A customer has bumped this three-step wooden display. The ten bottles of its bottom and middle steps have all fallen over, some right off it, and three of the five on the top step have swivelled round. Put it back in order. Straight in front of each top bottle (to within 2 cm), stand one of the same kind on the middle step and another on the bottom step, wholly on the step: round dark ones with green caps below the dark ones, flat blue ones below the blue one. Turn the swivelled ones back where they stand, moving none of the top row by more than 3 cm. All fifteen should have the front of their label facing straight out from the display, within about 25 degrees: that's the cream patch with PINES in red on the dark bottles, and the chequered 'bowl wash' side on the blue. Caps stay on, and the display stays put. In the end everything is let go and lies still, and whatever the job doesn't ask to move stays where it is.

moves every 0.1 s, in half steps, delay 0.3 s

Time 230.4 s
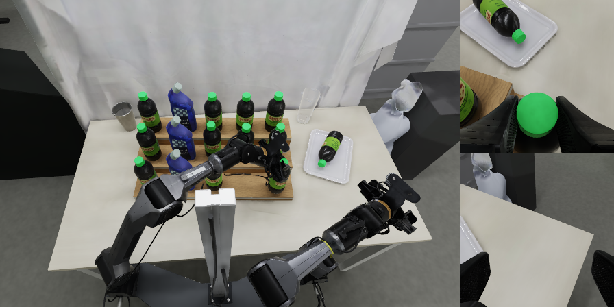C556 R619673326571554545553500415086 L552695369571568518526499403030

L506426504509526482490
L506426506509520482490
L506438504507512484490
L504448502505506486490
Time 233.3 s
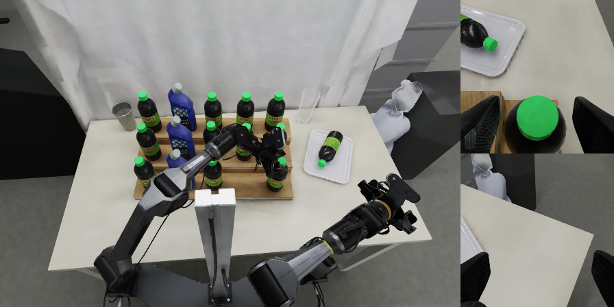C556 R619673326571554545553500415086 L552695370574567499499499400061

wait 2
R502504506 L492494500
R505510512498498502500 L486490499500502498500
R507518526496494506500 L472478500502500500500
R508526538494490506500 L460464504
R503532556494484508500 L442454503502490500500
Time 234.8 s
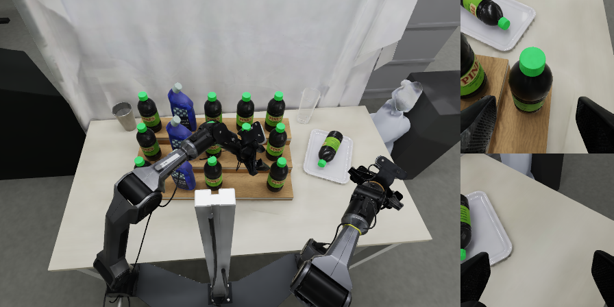C556 R619686347555566551567501426086 L530685367570571509517496402068

R490532574492488502500 L414480499502470502500
R490532576492488500500 L414482497504470502506
R490534576492488500500 L414484497504470502506
R488534573492490500500 L414484495504472502505
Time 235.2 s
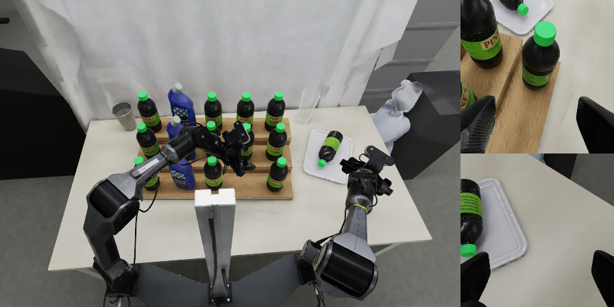C556 R617693360549571550572498431086 L517681366566572519532495405068

R488534573492490500500 L414486495504472500500
R488534573494490498500 L412486495504472500500
R488534571494490498500 L412486495506470500500
R486534571494492498500 L412488493506470500500
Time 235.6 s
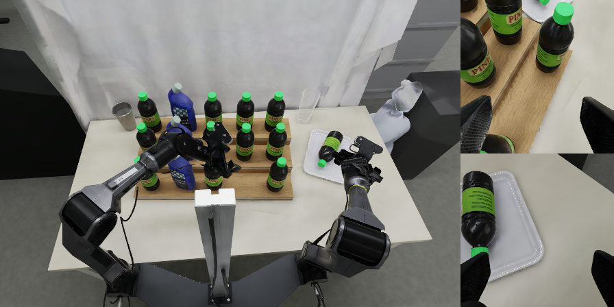C556 R616699371546574549576496435086 L505679364562573527544495410075

R486536571494492496500 L412488493506470500500
R486536571494492496500 L412490493506470500506
R488538569494492494500 L412490493506470500506
R486538569494492494500 L412492493506470500505
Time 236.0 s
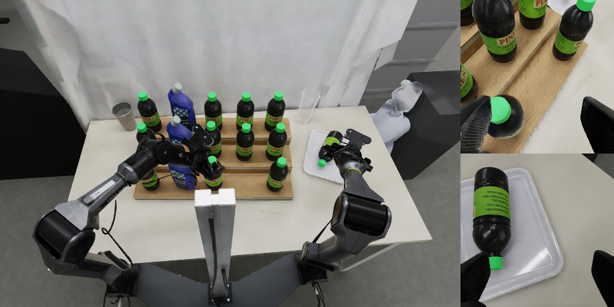C556 R614706383544576548578494438086 L491677362557573537558496418075

R486540571496492494500 L412492491506470498500
R488542569496492492500 L412494491508468498500
R488546569496494492500 L412494491508468498500
R490550566496494492500 L412496493508468500505
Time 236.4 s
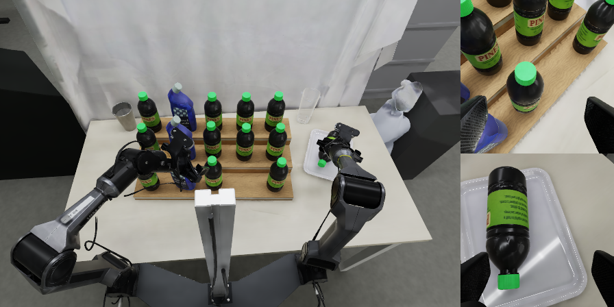C556 R611714396543577547581490442086 L476675359550573547572496430082

R495552562495494490500 L412496493508468500505
R500534538496496492500 L412498493508466500500
R501514518498496494500 L410500491508466500500
R502496504 L410504491508464500500
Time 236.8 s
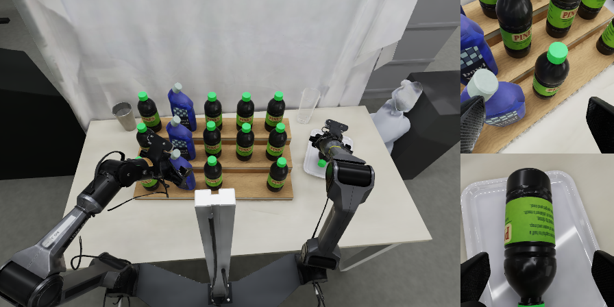C556 R609724408544577547582487445086 L462674357541571557583497444087

R502492502 L410504489508464502500
R502492500 L410504489510464503500
R502492500 L410504491510464503500
R502494500 L410504489510462503500
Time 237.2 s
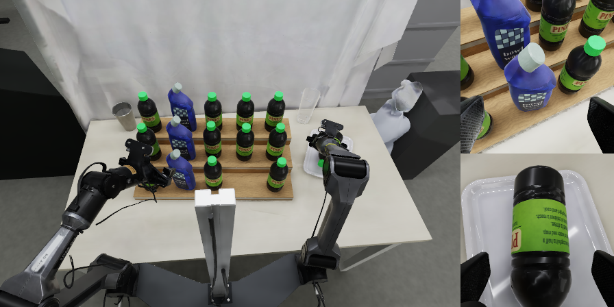C556 R609726409544577547583485446086 L448674355529570566592498461087

R502494500 L408504489510462503500
R500494500 L412502491510462503500
R500496500 L422502492510466505500
R500496500 L436502493510472505500
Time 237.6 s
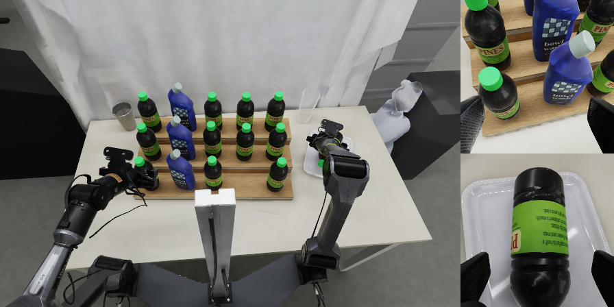C556 R609726410544576547583484447086 L433675353514568572598499482087

L456500496508482504500
L464500498508486504500
L466498498508486504500
L468500498506486502500
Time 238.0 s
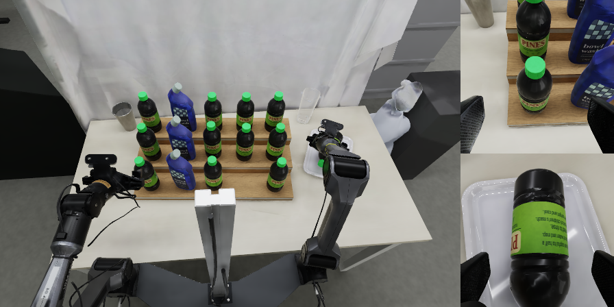C556 R609726410544576547583484447086 L423675351501566575600500498087

L470500498506488502500
L474500499506490504500
L476500499506490504500
L478498499506490504500
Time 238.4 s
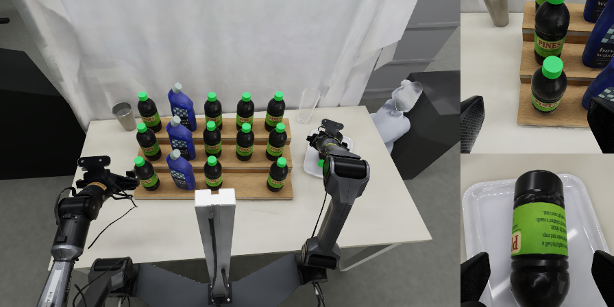C556 R609726410544576547583484447086 L418675351495565576600501506087

L476498499506490504500
L480498499506494504500
L486500499506496504500
L492500502504500504500
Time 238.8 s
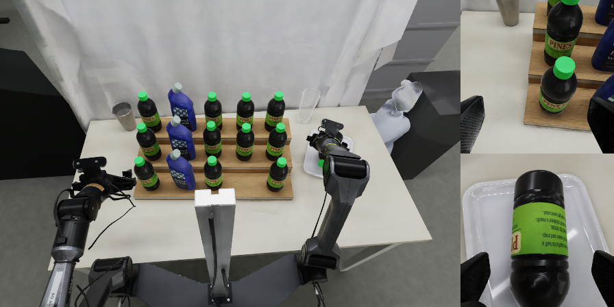C556 R609726410544576547583484447086 L416676350492564576599501510087

L496498502
L498498502
hold
hold
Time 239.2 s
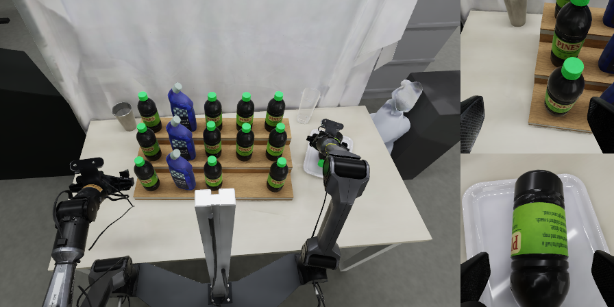C556 R609726410544576547583484447086 L414676350489564576599501513087

hold
hold
hold
hold
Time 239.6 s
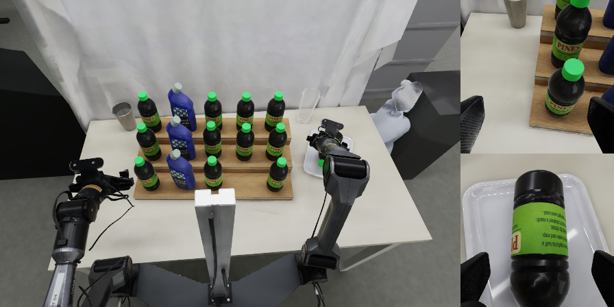C556 R609726410544576547583484447086 L414676350489563577599501513087

R502508502
R502518506
R509536511502500502500
R515554513502502504500
R519564513
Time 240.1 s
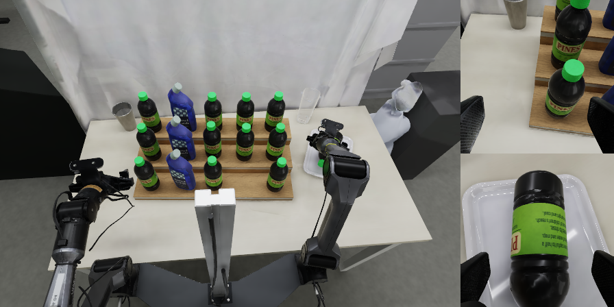C556 R610725410545576548583484447086 L414675350489563577599502513087

R525566513
R525556511
R524544509
R518526507
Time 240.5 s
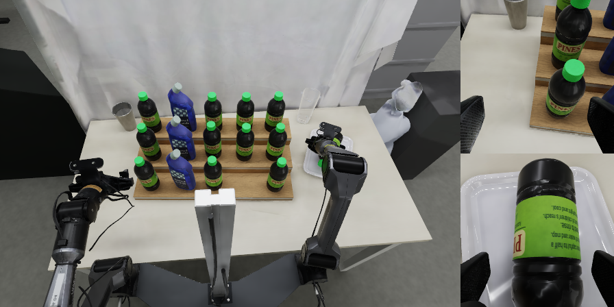C556 R610733412543576548584486448086 L414675350489563577599502513087

R514514505
R512506505
R510506503
R510506501
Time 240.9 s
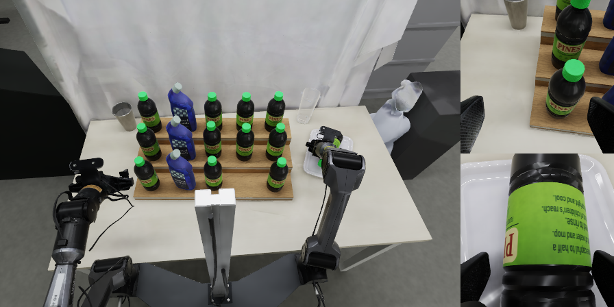C556 R612740413543576549584486448086 L414675350489563577599502513087

R510506501
R508506500498502500460
R504502500498502500460
R502502500500502500466
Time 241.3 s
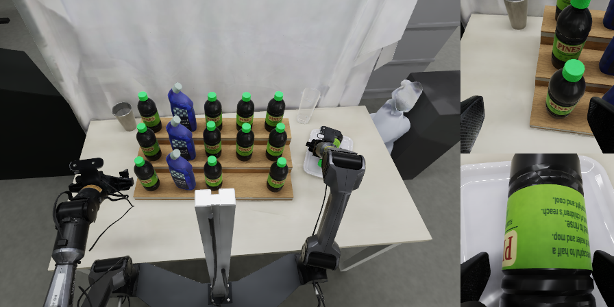C556 R613740413543576549584486447086 L414675350489563577599502513087

R498502500500500500474
R498502500500500500474
R498502498500500500474
R498488498
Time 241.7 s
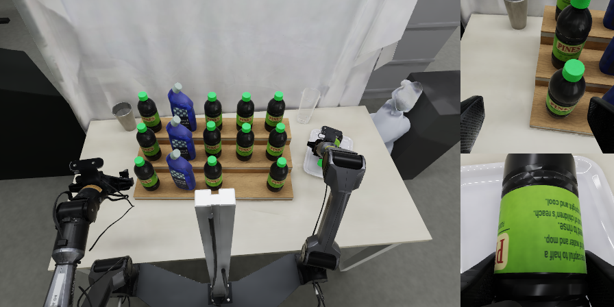C556 R614740413543576548583486446065 L414675350489563577599502513087

R498474498
R500446498
R500420500
R504424504
R507432510508500496490
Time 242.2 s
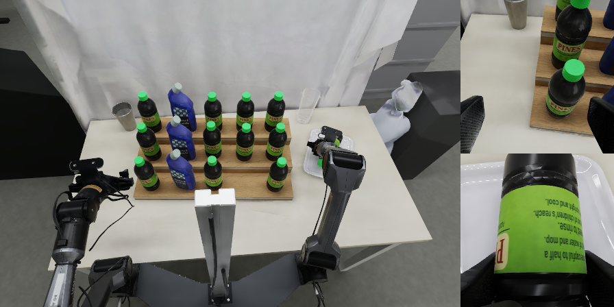C556 R613740413543577547584486447065 L414675350489563577599502513087

R509440519512500495490
R507444520512500495490
R507444520512500495490
R507444520512500495490
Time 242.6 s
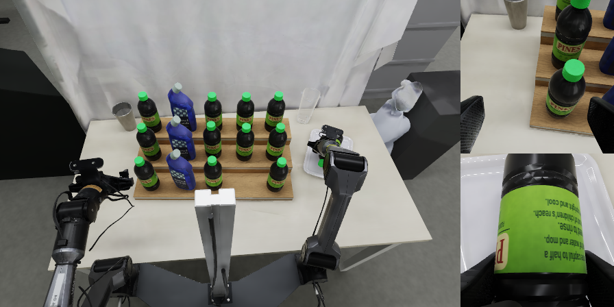C556 R613737410542580544584485447065 L414675350489563577599502513087

R507452518510500497490
R503468514508500496490
R502486506
hold
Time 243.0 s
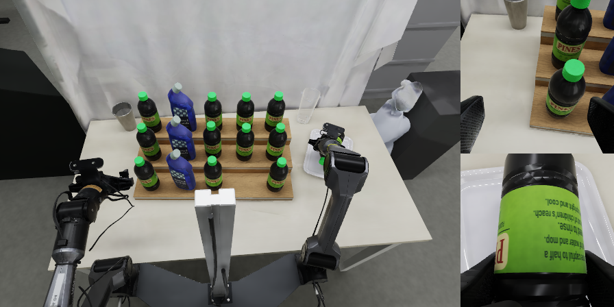C556 R614732412543577547583486446065 L414675350489563577599502513087

hold
hold
hold
R496490496498494496490
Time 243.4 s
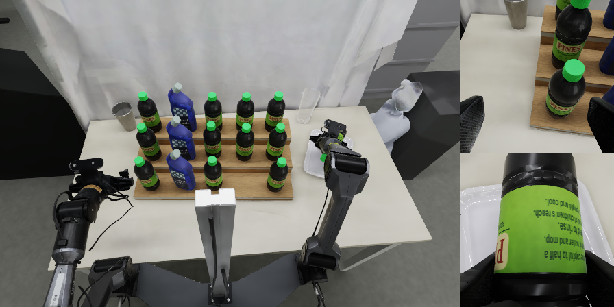C556 R614730413544576548583486446065 L414675350489563577599502513087

R492478496496490492490
R482454491495480484490
R475436489493474478490
R459418486494466472490
R449408483494462468490
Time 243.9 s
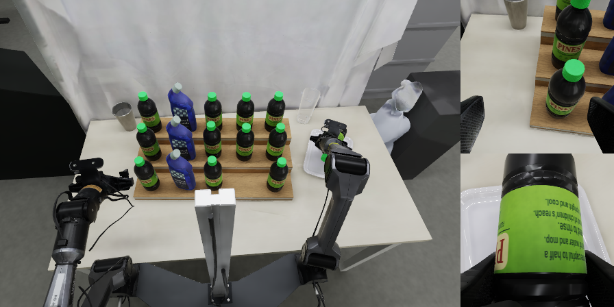C556 R614728413544575549584484448065 L414675350489563577599502513087

R439406481494460466490
R435406480494460466490
R435412478494462466490
R435416478494462466490
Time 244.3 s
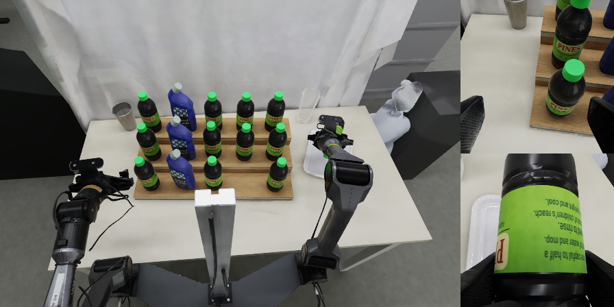C556 R607712410546569556588468466065 L414675350489563577599502513087

R437422477494464468490
R437426477496464468490
R437430477496466470490
R437434477498466470490
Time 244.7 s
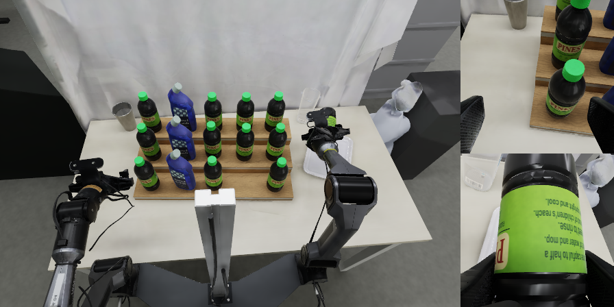C556 R596696407545561565586451486065 L414675350489563577599502513087

R439438477496466470490
R439442477498468472490
R439444477498468470490
R439446477498468472490
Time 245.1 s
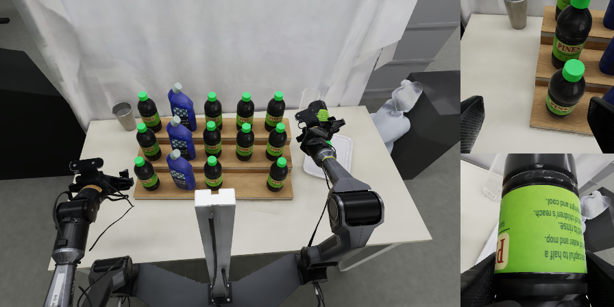C556 R586684402542554573577437502065 L414675350489563577599502513087

R437448475496466468490
R437450473496466468490
R434454470496464468490
R434458468496464466490
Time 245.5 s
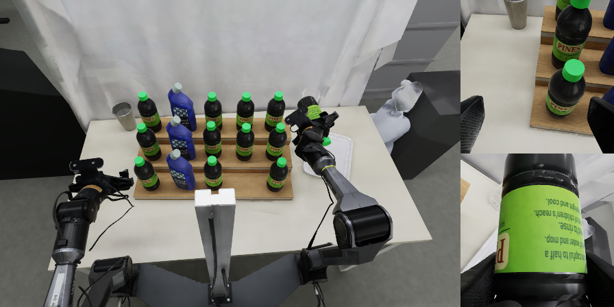C556 R577674398538548579563424516065 L414675350489563577599502513087

R434464466494462464490
R434470466494462464490
R434480466492462464490
R434486466492464464490
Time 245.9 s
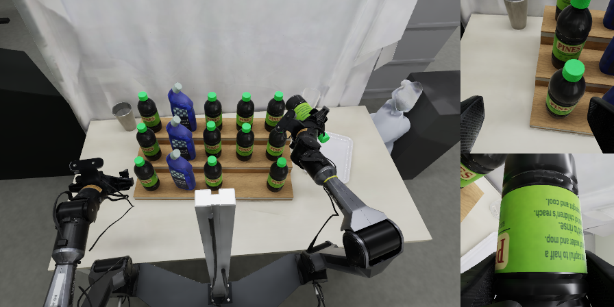C556 R567665392530543585543414528065 L414675350489563577599502513087

R436496466490464463490
R440504467488466463490
R442514467488466461490
R444522467486466461490
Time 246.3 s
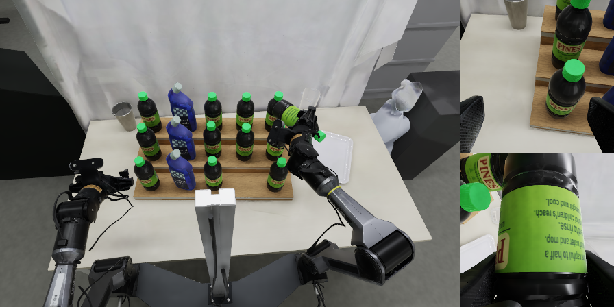C556 R559661386522541589521409536065 L414675350489563577599502513087

R444528469486466461490
R445532471486466461490
R445536473486468461490
R447540475486468461490
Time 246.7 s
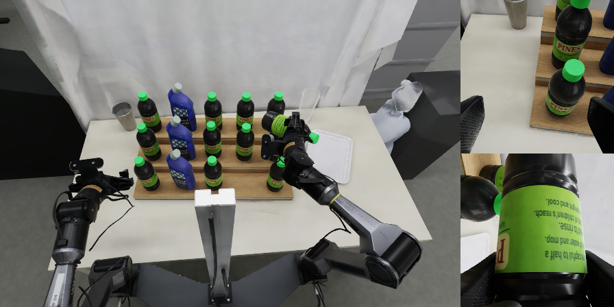C556 R551663380515543589495410544065 L414675350489563577599502513087

R447544477484468459490
R447550481484468459490
R447556483484470457490
R447564487482470457490
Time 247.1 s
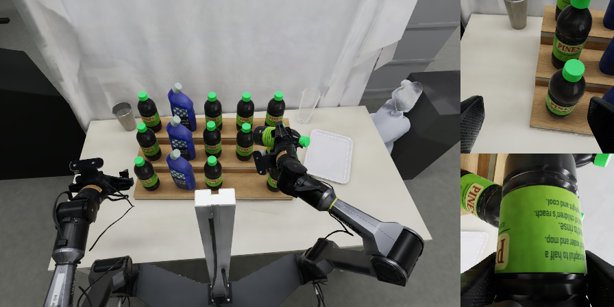C556 R543668374509548588465419547065 L414675350489563577599502513087

R448568491482470455490
R448572493482472455490
R450576495485472453490
R452578497485472453490
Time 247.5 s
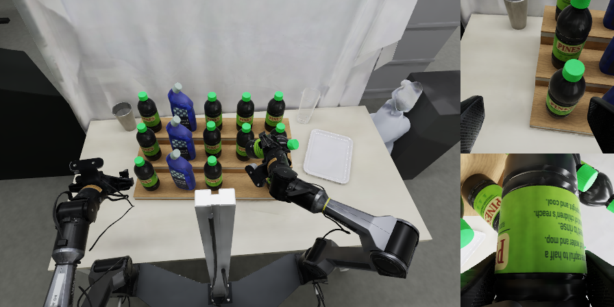C556 R536676371506553585441433546065 L414675350489563577599502513087

R456580502485472453490
R458580506485472451490
R460582508487472451490
R460584508487470451490
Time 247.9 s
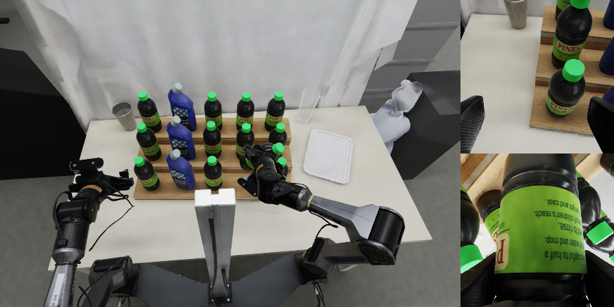C556 R530686369507559580422453542065 L414675350489563577599502513087

R461586510487470451490
R467584510489472451490
R478560507492480464490
R481552509494482470490
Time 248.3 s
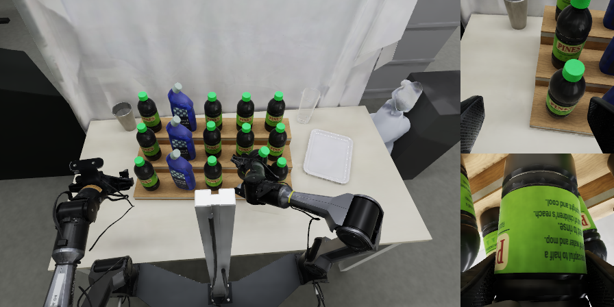C556 R525697370511563577410473534065 L414675350489563577599502513087

R483550509494484472490
R485548509494484472490
R492546508495490478490
R496540504499494484490
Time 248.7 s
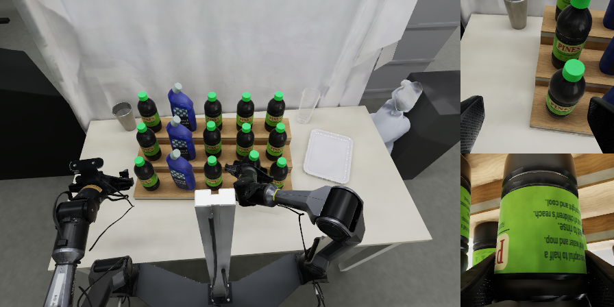C556 R522706371514565575404491525065 L414675350489563577599502513087

R500534504501496488490
R502530500501496490490
R502532498498498492490
R502534494496498494490
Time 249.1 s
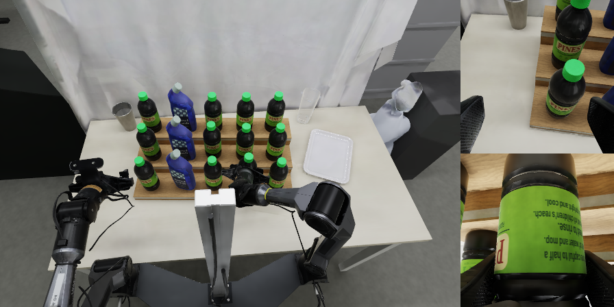C556 R521712373515565574402500521065 L414675350489563577599502513087

R500534494496498496490
R500532494496498496490
R504526494496498494490
R508522494496500492490
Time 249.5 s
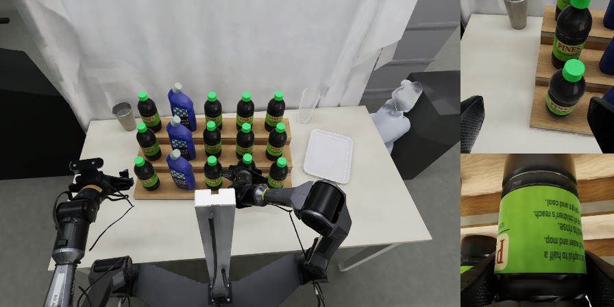C556 R520714373514565575402499520065 L414675350489563577599502513087

R510518497499500490490
R510518497499500490490
R510518497499500490490
R510516497499500490490
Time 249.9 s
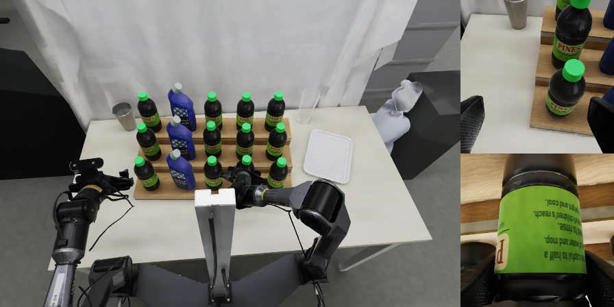C556 R519716372513566574402497519065 L414675350489563577599502513087

R510512497498500492490
R508508498
R510508499
R510506499
R508506498
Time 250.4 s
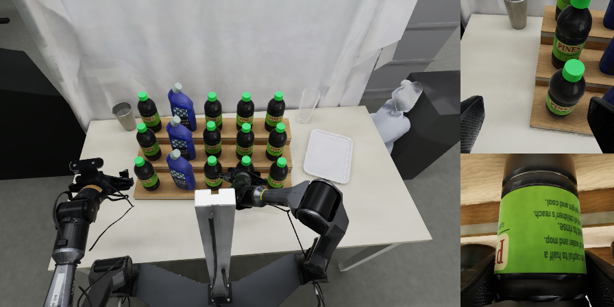C556 R519717372513566574402499518065 L414675350489563577599502513087

R508506498
R506506498
R504506498
R504506498
R504504498
R504504498
R502504498
R502504498
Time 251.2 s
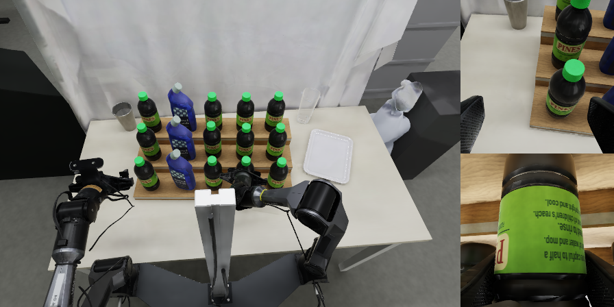C556 R519717372514565574402500518065 L414675350489563577599502513087

R502504498
R502504498
R502504498
R502504498
R502504498
R502504498
R502502498500500500524
R502502498500500500524
R500502498500500500518
R488498501
R486498501500498506500
R486498501500498506500
